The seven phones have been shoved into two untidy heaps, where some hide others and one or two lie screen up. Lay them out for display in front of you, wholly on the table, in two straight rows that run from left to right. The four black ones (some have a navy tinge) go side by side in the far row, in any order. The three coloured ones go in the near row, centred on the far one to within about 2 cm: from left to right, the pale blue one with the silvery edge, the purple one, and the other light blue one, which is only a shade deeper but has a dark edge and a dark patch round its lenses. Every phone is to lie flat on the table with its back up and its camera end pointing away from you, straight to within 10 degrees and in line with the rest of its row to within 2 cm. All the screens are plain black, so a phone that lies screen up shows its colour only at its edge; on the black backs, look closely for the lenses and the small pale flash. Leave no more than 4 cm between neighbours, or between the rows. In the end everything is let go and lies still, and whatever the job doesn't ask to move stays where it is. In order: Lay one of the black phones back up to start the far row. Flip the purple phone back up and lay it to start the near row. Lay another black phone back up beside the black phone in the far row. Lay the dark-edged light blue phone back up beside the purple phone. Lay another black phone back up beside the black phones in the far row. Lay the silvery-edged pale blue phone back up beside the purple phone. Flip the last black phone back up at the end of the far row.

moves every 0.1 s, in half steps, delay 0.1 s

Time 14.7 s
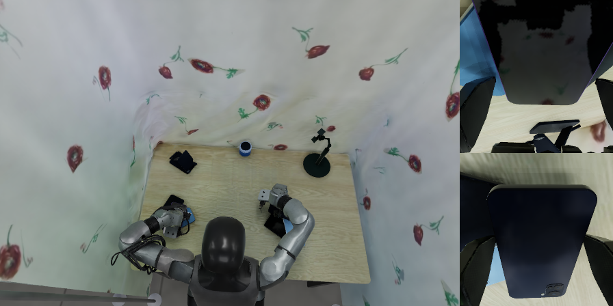C561 R562794340515599495534500594070e565722309 L449799337485590542404477517082e427733293

R487504518499450497490
R485504517500448500490
R483504516500448500490e504508498
R483504516498448499490e506510499
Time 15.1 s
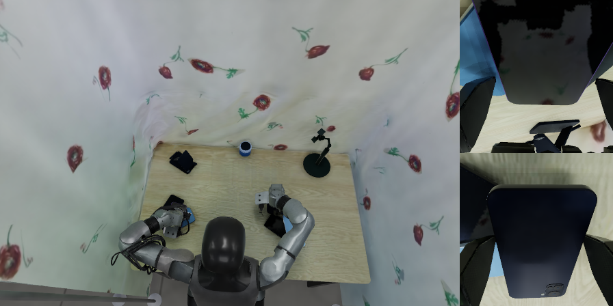C561 R560795343516599500501500600070e565722309 L449799337485590542404477517082e427733293

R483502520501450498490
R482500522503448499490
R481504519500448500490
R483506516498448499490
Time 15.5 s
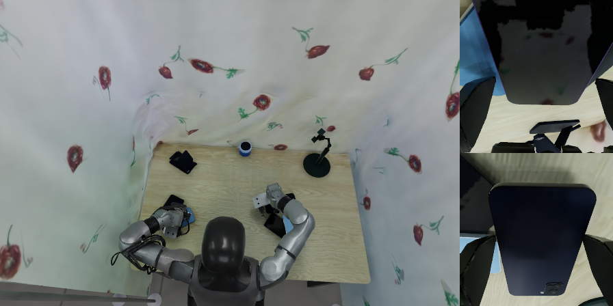C561 R557795346515599505473499596054e565723309 L449799337485590542404477517082e427733293

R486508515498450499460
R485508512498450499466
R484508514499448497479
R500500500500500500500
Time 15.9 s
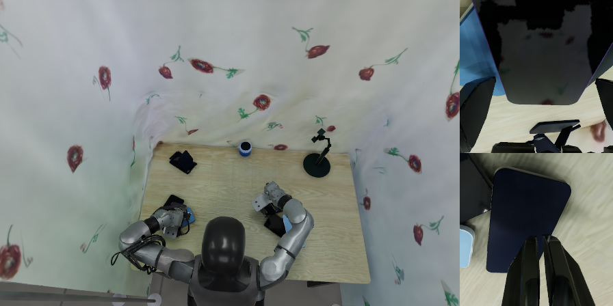C561 R554796349513599509446499584000e564723310 L449799337485590542404477517082e427733293

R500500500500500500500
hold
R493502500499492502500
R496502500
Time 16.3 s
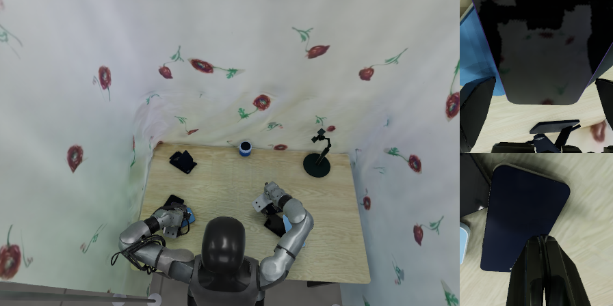C561 R555795349513599509447499585000e564723310 L449799337485590542404477517082e427733293

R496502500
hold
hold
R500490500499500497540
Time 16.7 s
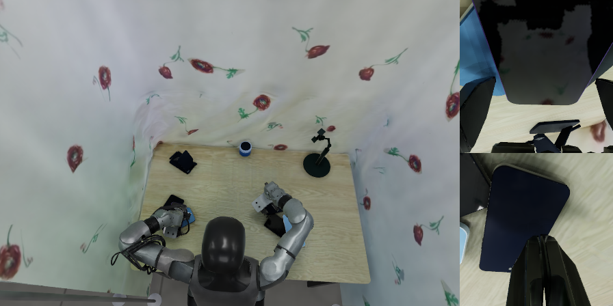C561 R554795349513599509447499585000e564723310 L449799337485590542404477517082e427733293

R506478499499502497540
R511486497497512489540
R516500493497522482540
R515512495496530476536
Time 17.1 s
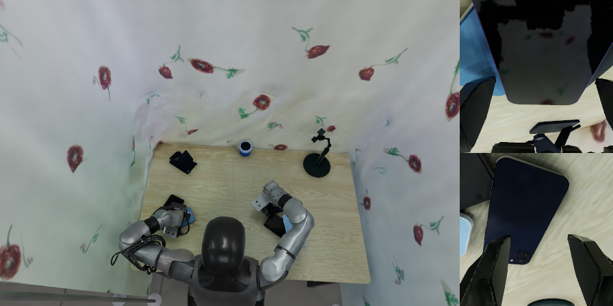C561 R555793349519598509450502587062e563722310 L449799337485590542404477517082e427733293

R520514494495534474520
R519514495494534475506
R523514493496532476500
R519508493498522485500
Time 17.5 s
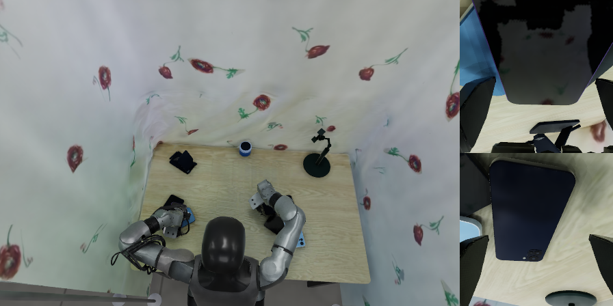C561 R556795349532595503464509593082e558725313 L449799337485590542404477517082e427733293

R516508493497516489500
R513510494496512491500
R510514495497510493500
R510514495498506496500
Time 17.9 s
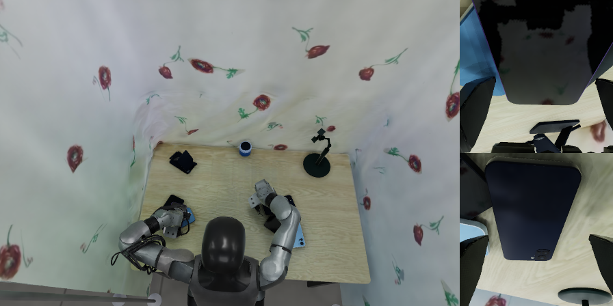C561 R557797349538593499472512595082e555728314 L449799337485590542404477517082e427733293

R509508494
R506504494
R505502496
R505502496
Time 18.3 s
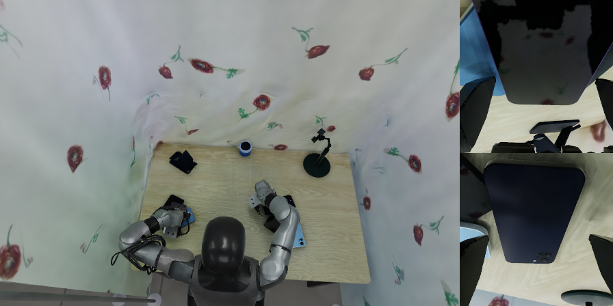C561 R558798348538593498473513595082e554728314 L449799337485590542404477517082e427733293

R507502497
R507502497
R504502498
hold
hold
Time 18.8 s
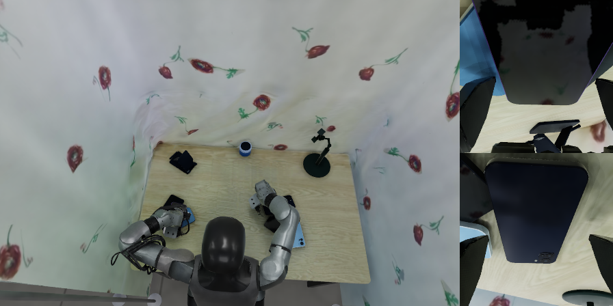C561 R558798348539592498474513596082e554729314 L449799337485590542404477517082e427733293

hold
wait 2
R507500497503502499500
R511500493506506501500
R510506492503504502500
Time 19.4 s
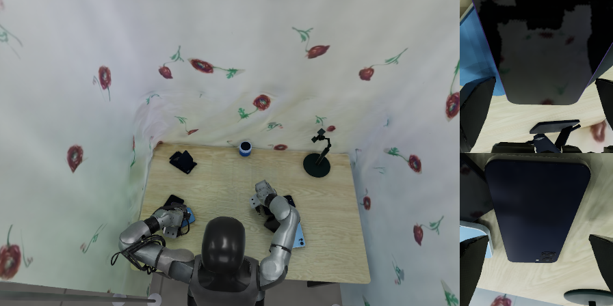C561 R559799348539592498476512596082e555729314 L449799337485590542404477517082e427733293

R506514494
R501518498
R500516500
R497508501
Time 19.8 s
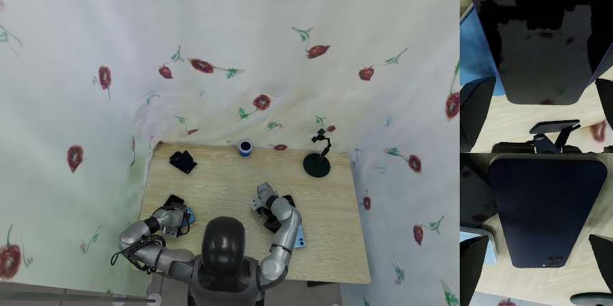C561 R560801347538592498477512597082e556730314 L449799337485590542404477517082e427733293

R497508501
R498512499
R500510500
R499508502
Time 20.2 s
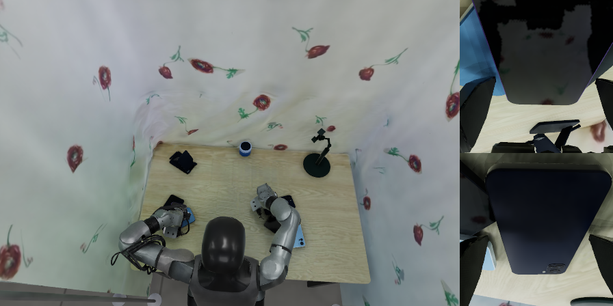C561 R560803346538592498477512597082e555731314 L449799337485590542404477517082e427733293

R499510502
R500508500
hold
hold
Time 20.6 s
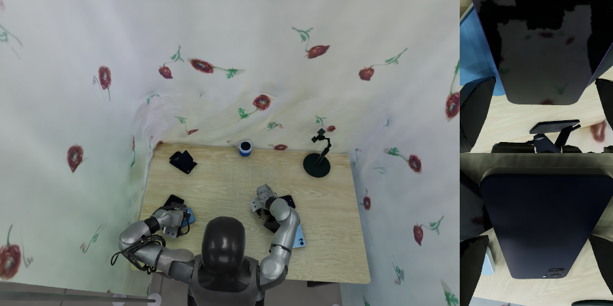C561 R560804346538592498477511597082e555732314 L449799337485590542404477517082e427733293

hold
R498500499502500501460
R498500499502500501460
R498500499500500500460
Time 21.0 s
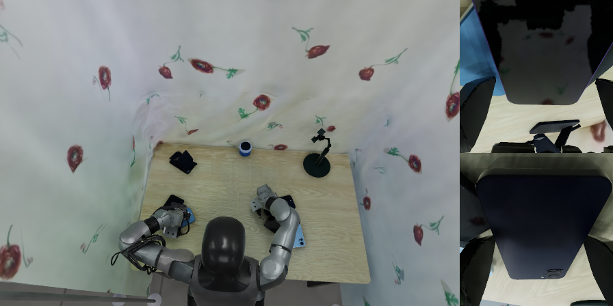C561 R560804346538593499477510597070e555732314 L449799337485590542404477517082e427733293

R500500500500500500460
R500500500500500500460
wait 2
R499476502
R497454501
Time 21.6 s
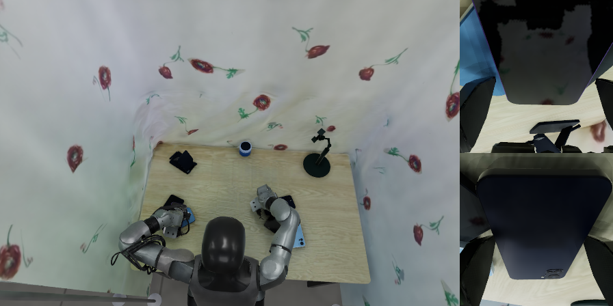C561 R560804346538593499477511597070e556731314 L449799337485590542404477517082e427733293

R488450512503482499490
R480460521503468499490
R478478524503456499490
R480486528504452500490
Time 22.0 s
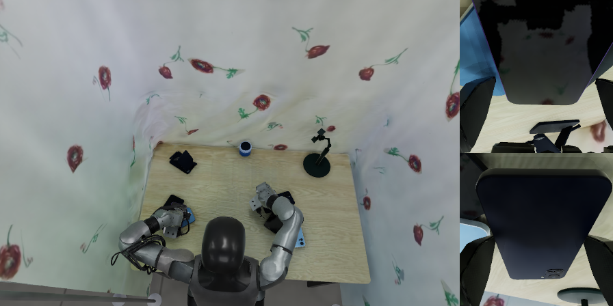C561 R557797348537593505462510592070e557726314 L449799337485590542404477517082e427733293

R480490528504452500490
R480492528504452500490
R482494526506452501490
R483496524506452501490
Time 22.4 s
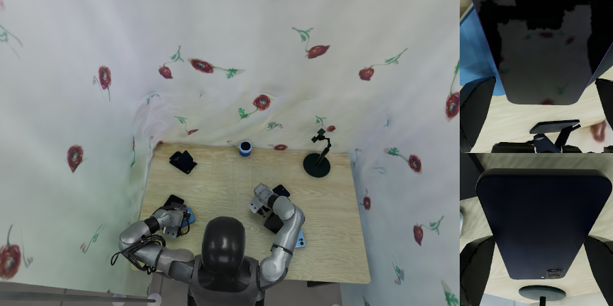C561 R554797352532593516438508578070e557724313 L449799337485590542404477517082e427733293

R483498524506450501490
R481500523506450501490e509502496
R484500523504452500490e509504496
R483500524505452503490
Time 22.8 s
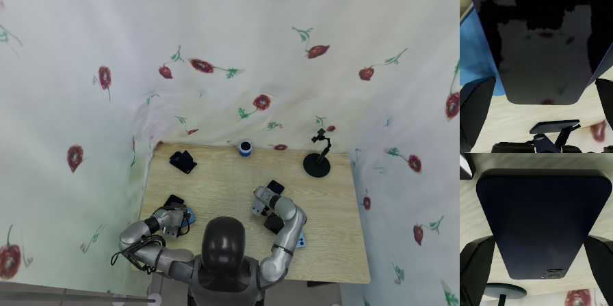C561 R552798354525593526418506557070e558724313 L449799337485590542404477517082e427733293

R479498527505452503490
R481502523504452505490
R487506520503452502490
R487506520503452502490
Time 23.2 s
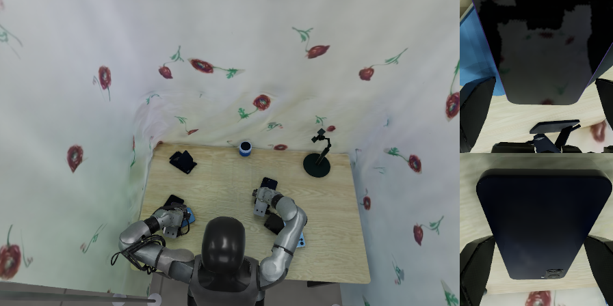C561 R548799358513594533405502531070e559724313 L449799337485590542404477517082e427733293

R488508516503456502490
R492510514502462501490
R495514511502476501490
R498514511503486499490
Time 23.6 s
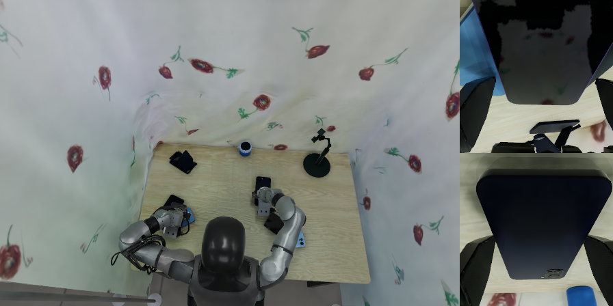C561 R546801359504594535400500510070e558725313 L449799337485590542404477517082e427733293

R502506508503494499490
R502504508
R502506508
R502504508
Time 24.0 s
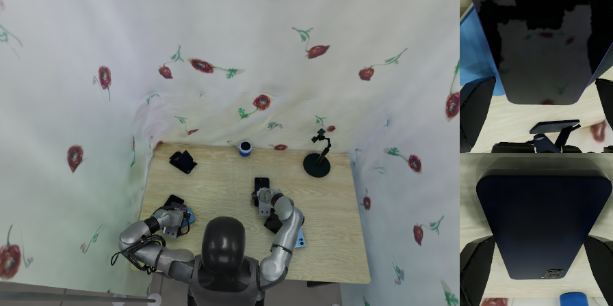C561 R546804359502594535400500505070e557727314 L449799337485590542404477517082e427733293

R504504509
R504504509
R502502508
R501500506
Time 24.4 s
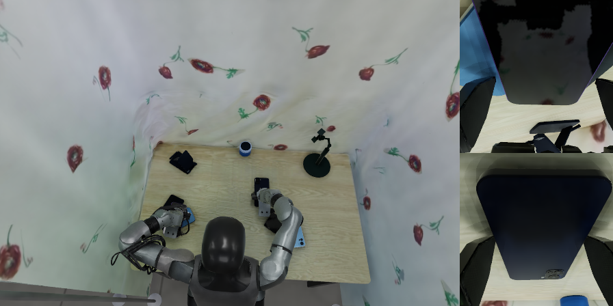C561 R546805360502593536400500505070e556729314 L449799337485590542404477517082e427733293

R502500504
hold
hold
hold
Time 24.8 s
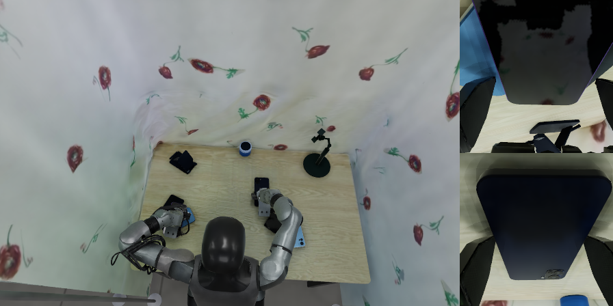C561 R546805360502593536400500505070e556729314 L449799337485590542404477517082e427733293

R501500503501500498514 L500500500500500500460
R502500501500500500513 L500500500500500500460
R500500500500500500511 L500500500500500500460
L500500500500500500460
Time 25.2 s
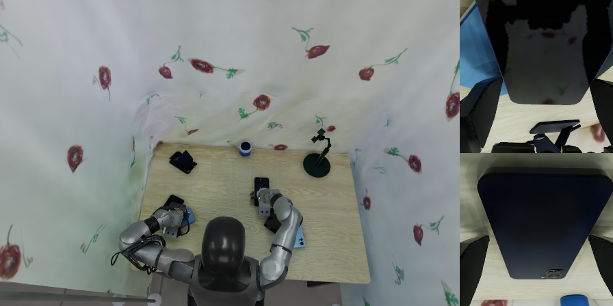C561 R546805361502593536400500505082e556729314 L450799337486590542404477517070e427733293

L500500500500500500460
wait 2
R500486500
R500470500
R496456495495502504500 L500478500
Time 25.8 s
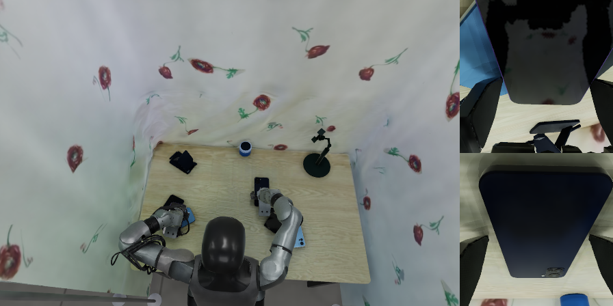C561 R546803361502593537400500505082e557727313 L450799337486590542404477517070e427732293

R490454486492504509500 L500456500
R482460480485506517500 L518436502
R475468475482508522500 L538430500498500496490
R478478482485506517500 L537448497
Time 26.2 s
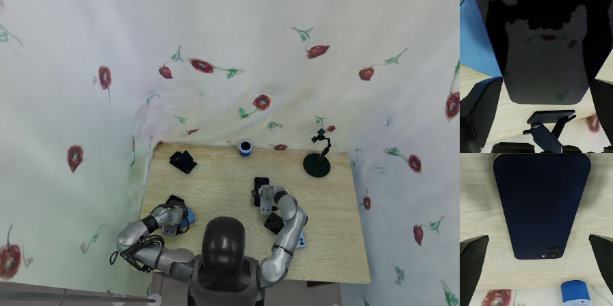C561 R545796358498595530400495508082e559722312 L451790337485590542404476516070e427730293

R479478485486506519500 L547460496490496494490
R477474484485506521500 L561466496484494488490
R480476487488506519500 L558472498485494486490
R477474484487508520500 L550472495481488486490
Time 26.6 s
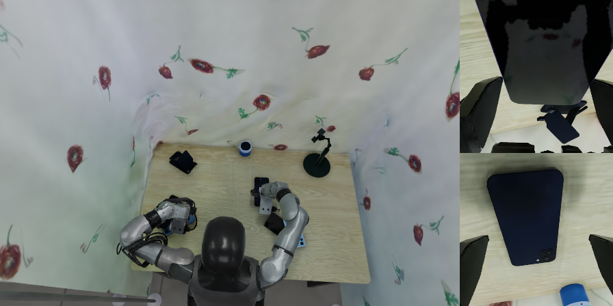C561 R543793355490597522402487513082e559720312 L461784337489593535403482516070e430730298

R474472482485508524500 L560468497474486482490
R473466479483510527500 L570466496469484474490
R471464478482510529500 L560472495466482472490
R471464478484510530500 L553476495467482470490
